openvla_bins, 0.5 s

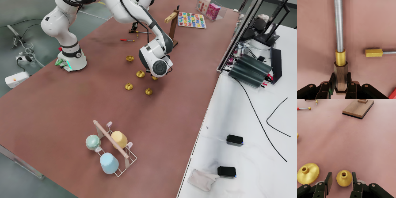R 53 -188 1099, 1 -15 99, 99 11 1, 41. L -153 -643 1504, -45 55 70, 7 80 -59, 25. Camera 859, 7 -59 -80

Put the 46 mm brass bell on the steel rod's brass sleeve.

127 133 159 128 128 128 118 129 108 99 128 128 128 0
